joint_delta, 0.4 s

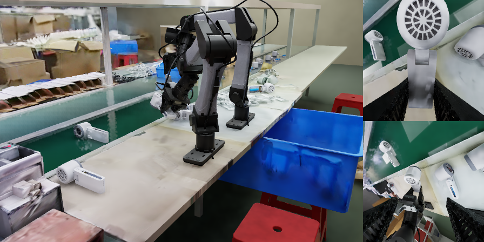R joints 4 86 78 -76 -30 31, 271 -80 193, 7 51 -86, -43 -76 -49, 94. L joints -45 67 35 -31 -26 -8, 234 51 82, 59 1 -81, -43 -85 -32, 41. Camera -411 1085 460, 46 -83 -33, -87 -49 0

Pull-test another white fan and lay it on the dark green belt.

R564563551566518596499 L537474474611470638459
